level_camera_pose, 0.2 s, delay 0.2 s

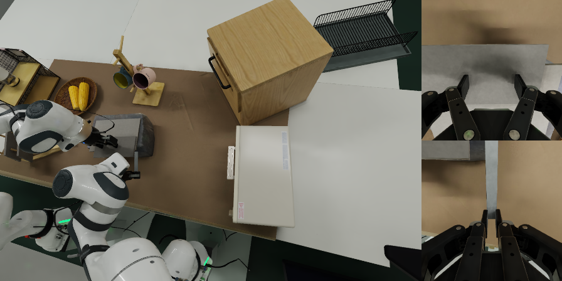R -437 771 147, 1 97 24, 100 0 -1, 14. L -587 781 283, -1 100 -1, -100 -1 3, 70. Camera 921, -14 93 34, 99 15 0
R391693287501597524600500499014 L353695321499600499400499503070

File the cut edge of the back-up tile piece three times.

R389693285501596526600500497000 L355697324500600500400500502070
